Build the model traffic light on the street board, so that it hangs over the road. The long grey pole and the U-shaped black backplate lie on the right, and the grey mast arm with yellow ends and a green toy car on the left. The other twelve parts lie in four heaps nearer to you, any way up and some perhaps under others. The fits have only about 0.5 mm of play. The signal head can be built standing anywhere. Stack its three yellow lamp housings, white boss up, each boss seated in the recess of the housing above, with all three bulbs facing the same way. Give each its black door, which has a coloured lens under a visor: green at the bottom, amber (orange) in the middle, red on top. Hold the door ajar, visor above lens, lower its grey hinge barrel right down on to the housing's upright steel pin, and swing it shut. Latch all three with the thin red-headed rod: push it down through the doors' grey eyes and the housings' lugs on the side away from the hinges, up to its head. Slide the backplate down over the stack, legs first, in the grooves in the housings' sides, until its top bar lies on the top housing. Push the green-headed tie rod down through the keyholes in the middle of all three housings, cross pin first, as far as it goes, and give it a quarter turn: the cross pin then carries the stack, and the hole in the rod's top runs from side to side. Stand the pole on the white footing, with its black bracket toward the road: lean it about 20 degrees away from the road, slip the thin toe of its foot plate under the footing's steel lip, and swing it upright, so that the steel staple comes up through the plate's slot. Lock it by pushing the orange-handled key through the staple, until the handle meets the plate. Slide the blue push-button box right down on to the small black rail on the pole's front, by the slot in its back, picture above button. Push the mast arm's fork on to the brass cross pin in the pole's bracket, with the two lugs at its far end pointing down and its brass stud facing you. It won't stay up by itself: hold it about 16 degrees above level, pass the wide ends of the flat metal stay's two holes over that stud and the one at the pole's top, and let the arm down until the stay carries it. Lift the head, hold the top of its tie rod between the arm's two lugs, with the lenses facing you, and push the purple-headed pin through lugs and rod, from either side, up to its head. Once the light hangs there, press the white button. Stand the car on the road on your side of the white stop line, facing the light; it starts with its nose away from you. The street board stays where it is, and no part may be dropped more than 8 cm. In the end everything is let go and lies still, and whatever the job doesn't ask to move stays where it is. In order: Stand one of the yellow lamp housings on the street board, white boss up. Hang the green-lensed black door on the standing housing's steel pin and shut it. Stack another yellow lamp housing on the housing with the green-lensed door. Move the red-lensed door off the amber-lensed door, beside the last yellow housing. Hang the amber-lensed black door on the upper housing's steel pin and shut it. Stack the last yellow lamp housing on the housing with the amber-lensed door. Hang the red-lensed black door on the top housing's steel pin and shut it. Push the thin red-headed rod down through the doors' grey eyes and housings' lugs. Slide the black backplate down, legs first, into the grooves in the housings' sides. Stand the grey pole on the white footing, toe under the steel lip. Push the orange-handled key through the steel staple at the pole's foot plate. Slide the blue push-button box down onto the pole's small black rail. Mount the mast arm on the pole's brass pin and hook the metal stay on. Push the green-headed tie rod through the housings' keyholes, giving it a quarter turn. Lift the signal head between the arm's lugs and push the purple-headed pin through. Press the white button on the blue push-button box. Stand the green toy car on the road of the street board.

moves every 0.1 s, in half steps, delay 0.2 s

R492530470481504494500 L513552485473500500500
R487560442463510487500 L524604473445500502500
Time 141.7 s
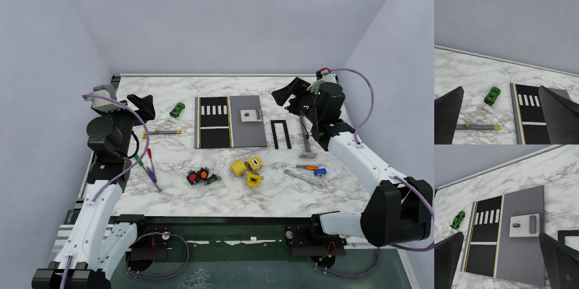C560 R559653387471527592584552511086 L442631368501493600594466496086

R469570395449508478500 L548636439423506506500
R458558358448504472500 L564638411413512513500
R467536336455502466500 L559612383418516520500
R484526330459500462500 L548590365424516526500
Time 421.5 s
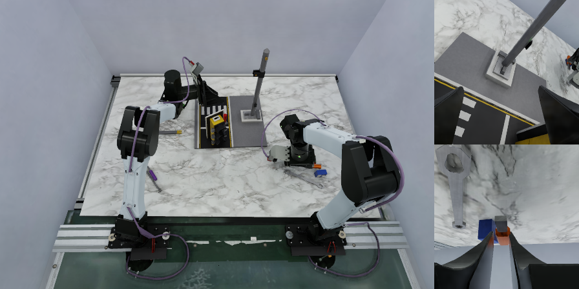C560 R593700342531595499513496599015 L507677409596505527525449418085

R501480497
R500480504
R499480507
R500482509
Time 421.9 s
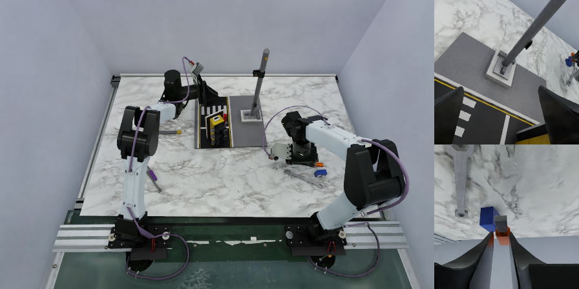C560 R594699340531595497513499599015 L507677409596505527525449418085

R498484510
R499490507
R499496503
hold
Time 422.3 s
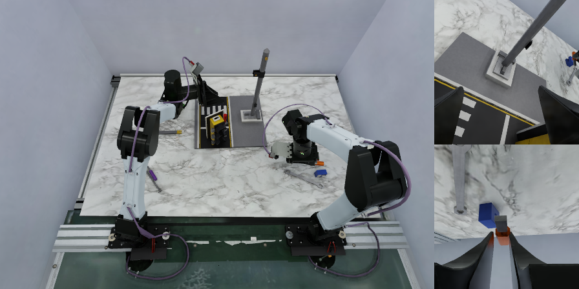C560 R594696341531595500513496599015 L507677409596505527525449418085

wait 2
R481486485496526511490
R462472467491552522490
R437454475491580536490
R422452480491598545490
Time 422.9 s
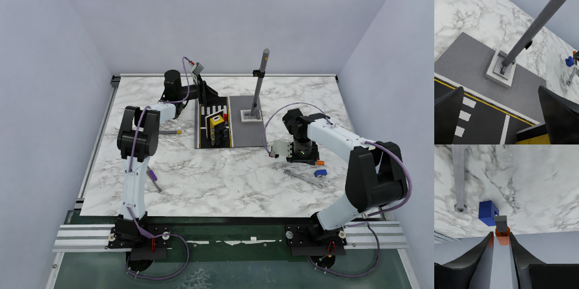C560 R592694341528596499518496598015 L507677409596505527525449418085

R414460493485604547490
R408470498482606549490
R405480506477604549490
R404486513477604549490
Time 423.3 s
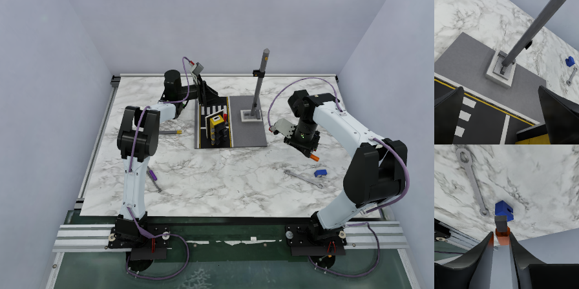C560 R583683345507600495558500582015 L507677409596505527525449418085

R404494522473602551490
R401500530473602553490
R400510537469600555490
R400516542467598556490
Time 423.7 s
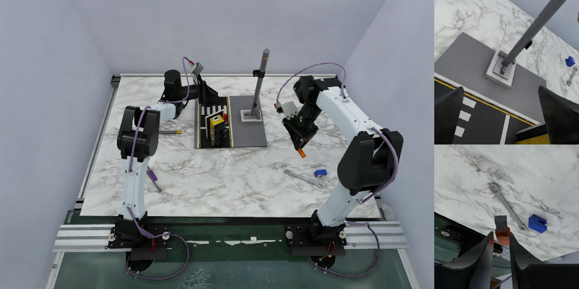C560 R573680350483598492586518547015 L507677409596505527525449418085

R402526550465594557490
R403532556464592558490
R412540552464582553490
R422550540460572551490
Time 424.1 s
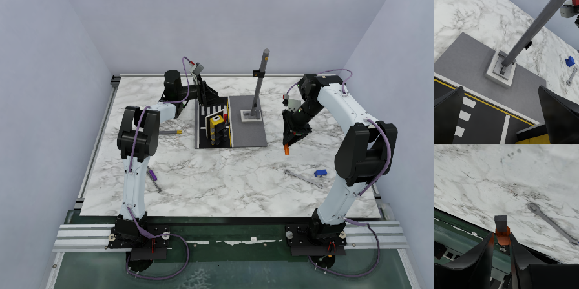C560 R562682356460591493591540504015 L507677409596505527525449418085

R442560513461550539490
R459564493463534529490
R471548490473520522490 L489494545502468504462
R476530492482514518490 L478488591505436506462
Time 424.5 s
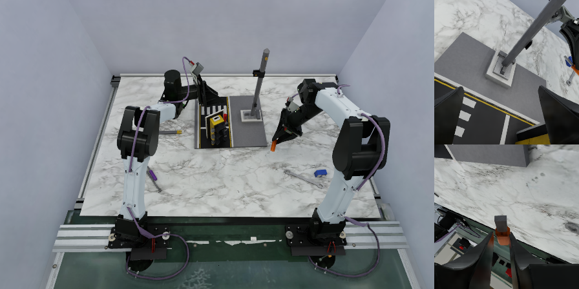C560 R556688360446584493582551474015 L507677409596505527525449418085

R479518497488510517490 L476470612512412512472
R480516496489508514490 L481454612521400516500
R482516491489506514490 L508446572525412519500
R484516490489506514490 L529450537527426523500
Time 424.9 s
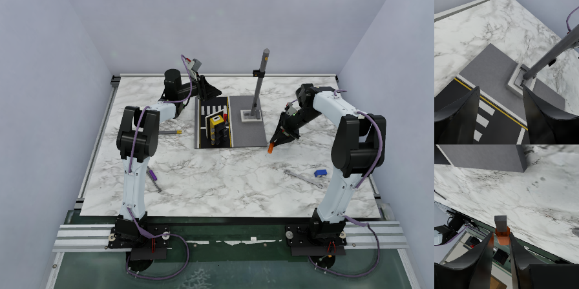C560 R555690360444583493580551470015 L504674422583506555551453428048

R485514492488504512490 L535468508522438523500
R489510496491504509490 L530482497519442524500
R493504499496502506490 L515492490513448523500
R496498500 L506490486510452522500
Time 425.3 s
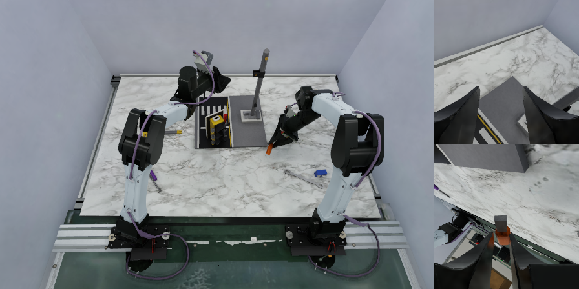C560 R554692359440580490577553465015 L514664423565502576573468439048

R498496501 L498488483510456520500
R500496500 L495488480509460518500
R502496499 L493490477508464516500
R502496499 L492496475505466515500
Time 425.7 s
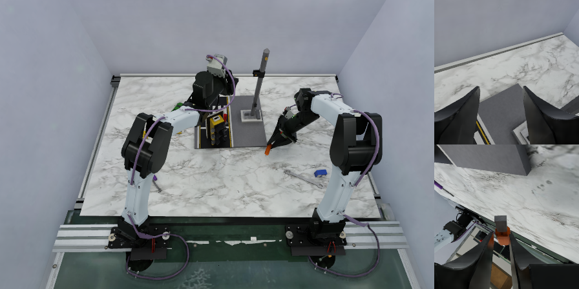C560 R553692359439578490576555464015 L519660419550501587584478451048

R502496499 L490500474504470513500
R502496499 L488498475504472513500
L485498474503472514500
L485496474504472513500
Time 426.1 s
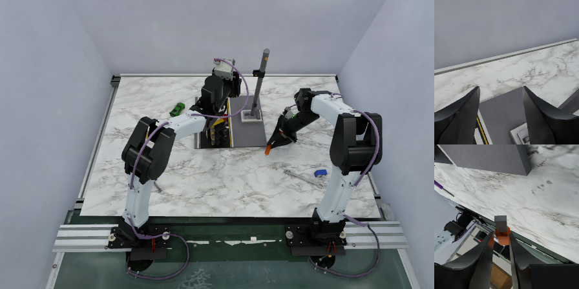C560 R553692359439578490576555464015 L520657415540501592591484461048

L484500481502478513500
L485508487500484509500
L482514495499488507500
L484518499496492506500
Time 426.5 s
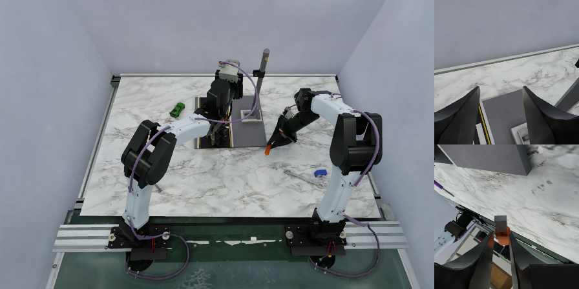C560 R553692359439578490576555464015 L521655412531499595594488469048

L488520497496494506500
L489518496498496505500
L492516497
L496510497
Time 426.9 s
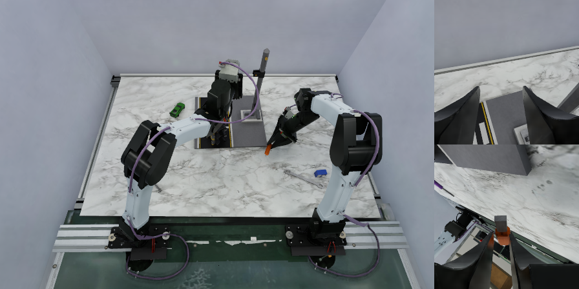C560 R553692359439578490576555464015 L519656412529500596595489472048

hold
L502496499
L502496499
L502496499
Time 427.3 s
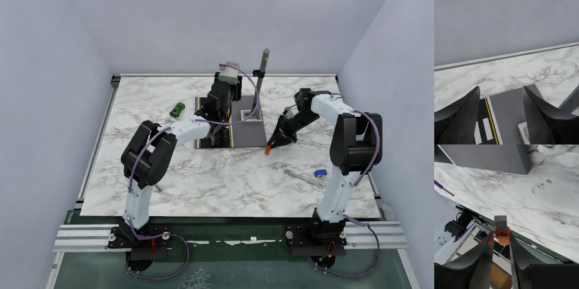C560 R553692359439578490576555464015 L518657412528502596596491473048

L502496499
L502496499
L502496499
L502496499
L502494499
L502496499
hold
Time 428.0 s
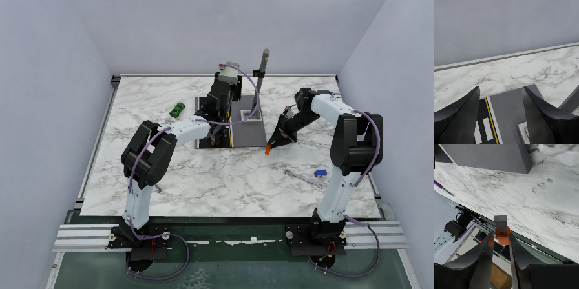C560 R553692359439578490576554464015 L518657412528501596596491473048

hold
hold
hold
L500496491499494503500
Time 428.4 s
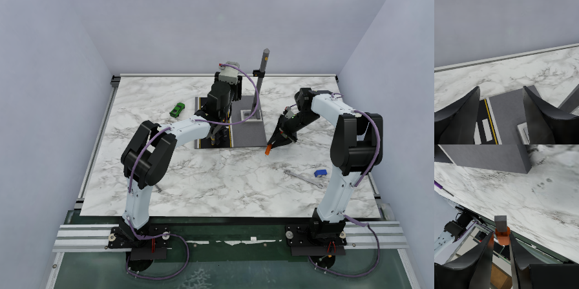C560 R553692359439579490576554464015 L519657412528501596596491473048

L501492479500488504500
L504490467501484506500
L506490462502482508500
L505494460501482511500
L504500462501482511500
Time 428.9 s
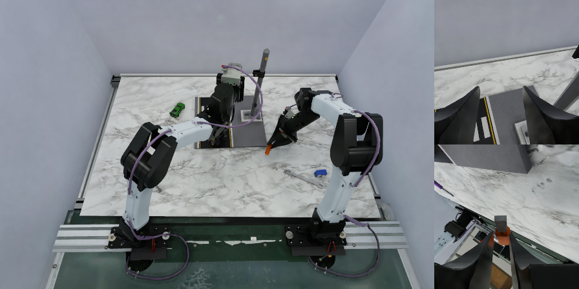C560 R553692359439579490576554464015 L521654407523500597597492477048

L504504462500482509500
L507504463500482509500
L512504456499482507500
L515504448499482507500
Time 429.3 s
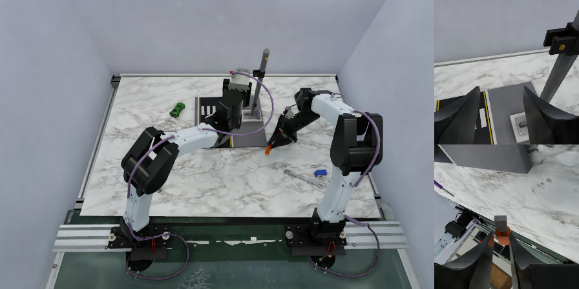C560 R553692359439579490576554464015 L524654401517499599598495483048

L523504433499482507500
L530506421497482508500
L533506417497486508500
L532508420497488508500
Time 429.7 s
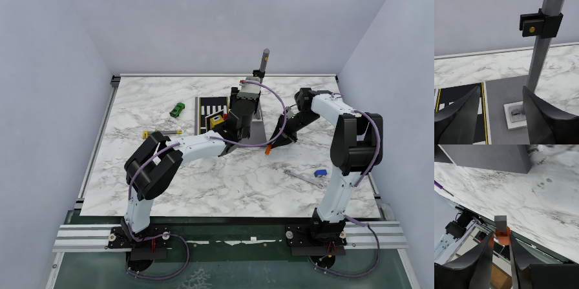C560 R553692359439579490576554464015 L529653390511499599599498489048

L529512428497492508500
L529514432496492506500
L528516439498496505500
L529516446497498504500
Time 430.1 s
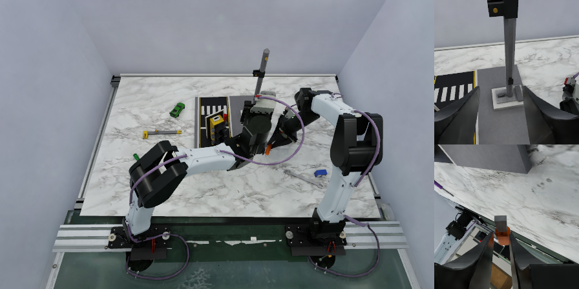C560 R553692359439579490576554464015 L537653377510499599599499490048

L529518450497500504500
L527520456496500506500
L529526455497502508500
L531530454496504511500
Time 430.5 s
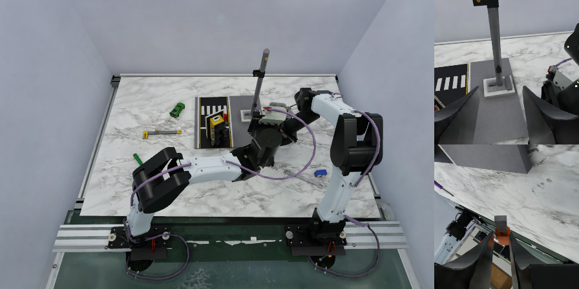C560 R553692359439579490576554464015 L543652367511499599599498489048

L532542456497506517500
L531554458496508524500
L527572465495508531500
L524590471494510538500
